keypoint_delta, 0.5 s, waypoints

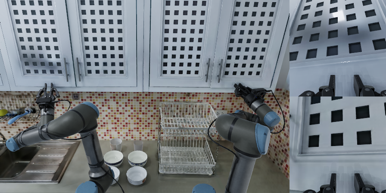R 605 403 1219, -27 -36 90, 96 0 28, 31. L -615 405 1214, -15 -69 71, 98 1 22, 31. Camera 1057, 0 37 93, 100 0 0

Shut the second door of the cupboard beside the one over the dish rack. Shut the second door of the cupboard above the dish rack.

R500500499496500498504500501 L500500499495500499504500501
